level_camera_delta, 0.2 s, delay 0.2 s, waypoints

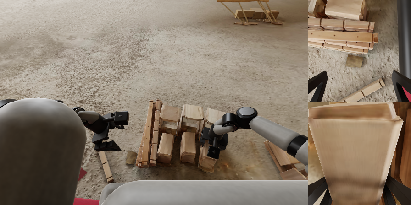R 261 658 352, -2 100 -7, -93 1 36, 59. L -129 502 304, 53 85 2, 1 2 -100, 89. Base. Camera 740, 0 71 70, 100 0 0

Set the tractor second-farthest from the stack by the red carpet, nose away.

R500440490500500499478 L501501499501500501500 B500500501
